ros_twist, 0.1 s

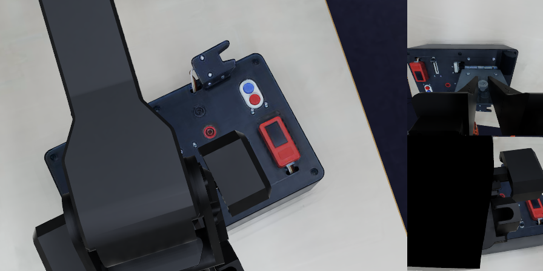R 334 4 155, -8 0 -100, 18 -98 -1, 12. Camera 405 27 764, -21 6 -98, 28 96 0

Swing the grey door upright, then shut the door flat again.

twist: {linear: {x: -0.052, y: -0.006, z: -0.007}, angular: {x: 0.01, y: -0.06, z: 0.01}}
gripper: {position: 0.008}
